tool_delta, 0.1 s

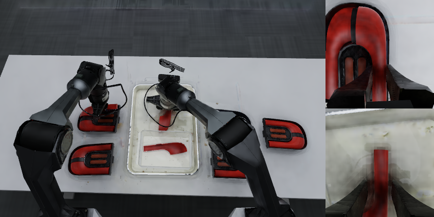R 11 831 408, 3 98 19, 99 -1 -11, 36. L -239 782 388, -11 99 0, 5 1 100, 20. Camera 856, -1 90 43, 100 2 0

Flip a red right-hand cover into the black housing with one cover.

R499501503500500500501 L500500507499500499480
